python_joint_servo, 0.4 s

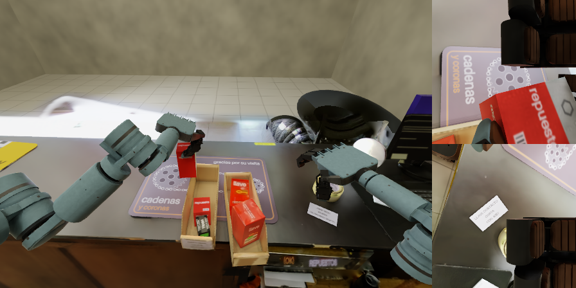R joints 135 -49 26 121 -14 -59 -126, 453 -322 209, -3 -17 -99, -99 16 0, 117, tips -77 -52 121, -111 -181 110, -89 -198 103, -14 -81 61, 5 -92 53. L joints -151 -94 -44 80 15 -68 151, 585 113 242, -8 24 -97, 96 28 -1, 73, tips -68 68 110, -91 158 115, -64 164 113, -12 83 62, 8 92 54. Torso joints 299. Base. Camera 53 -1 646, 81 0 -59, 0 -100 0
right.servo_j([2.354, -0.848, 0.454, 2.120, -0.247, -1.028, -2.192])
right.gripper.move(0.117)
right.move_thumb(-0.077, -0.052, 0.121)
right.move_index(-0.111, -0.181, 0.110)
right.move_middle(-0.089, -0.198, 0.103)
right.move_ring(-0.014, -0.081, 0.061)
right.move_little(0.005, -0.092, 0.053)
left.servo_j([-2.642, -1.643, -0.760, 1.392, 0.269, -1.185, 2.638])
left.gripper.move(0.073)
left.move_thumb(-0.068, 0.068, 0.110)
left.move_index(-0.091, 0.158, 0.115)
left.move_middle(-0.064, 0.164, 0.113)
left.move_ring(-0.012, 0.083, 0.062)
left.move_little(0.008, 0.092, 0.054)
torso.move(0.299)
base.move(0.000, 0.000, 0.000)

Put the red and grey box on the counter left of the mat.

right.servo_j([2.397, -1.063, 0.284, 2.138, -0.321, -1.129, -2.228])
right.move_ring(-0.014, -0.081, 0.062)
left.servo_j([-2.599, -1.393, -0.789, 1.428, 0.164, -1.015, 2.635])
left.gripper.move(0.043)
left.move_thumb(-0.069, 0.068, 0.111)
left.move_ring(-0.012, 0.082, 0.061)
base.move(0.000, 0.000, 0.001)
